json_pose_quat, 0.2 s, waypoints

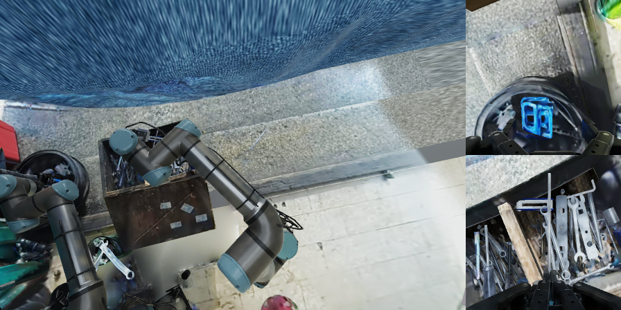R 586 -7 361, 6 7 -100, -66 -74 -9, 3. L 729 439 268, 13 16 -98, -78 63 0, 87. Camera 220 -188 1347, 21 -12 -97, -53 -85 -1
{"right": {"position": [0.586, -0.007, 0.361], "rotation": [0.042, -0.934, 0.355, -0.017], "gripper": 0.003}, "left": {"position": [0.729, 0.439, 0.268], "rotation": [0.093, -0.429, 0.897, 0.045], "gripper": 0.087}}

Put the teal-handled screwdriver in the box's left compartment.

{"right": {"position": [0.617, 0.092, 0.340], "rotation": [0.047, -0.940, 0.339, -0.017], "gripper": 0.000}, "left": {"gripper": 0.088}}
